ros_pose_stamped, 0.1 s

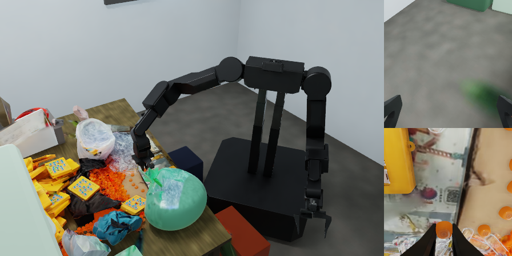R 435 -562 51, -2 -1 -100, 78 -62 -1, 16. L 609 279 78, 83 9 -55, 1 -99 -15, 99. Base. Camera 1624 99 1222, -78 -26 -56, -32 95 0
right_pose: {position: {x: 0.4351, y: -0.5615, z: 0.0507}, orientation: {x: -0.900, y: -0.435, z: 0.013, w: 0.001}}
right_gripper: {position: 0.0163}
left_pose: {position: {x: 0.6093, y: 0.2794, z: 0.0781}, orientation: {x: -0.879, y: 0.033, z: -0.471, w: 0.069}}
left_gripper: {position: 0.0994}
base: {forward: 0.0000, left: 0.0000, turn_left: 0.000}

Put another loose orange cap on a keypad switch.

right_pose: {position: {x: 0.4238, y: -0.5388, z: 0.0563}, orientation: {x: -0.902, y: -0.431, z: 0.008, w: -0.001}}
right_gripper: {position: 0.0127}
left_pose: {position: {x: 0.6093, y: 0.2794, z: 0.0780}, orientation: {x: -0.879, y: 0.032, z: -0.470, w: 0.069}}
